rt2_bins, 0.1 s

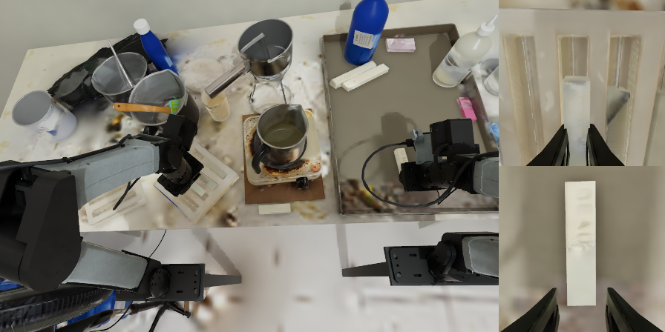R 211 -321 33, 31 -1 -95, -2 -100 0, 39. L 252 255 53, 12 12 -98, 73 -68 0, 17. Camera -8 8 727, 39 10 -92, -5 -99 -14

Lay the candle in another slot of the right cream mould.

0 128 128 126 128 128 128 156 127 128 127 128 128 128 249
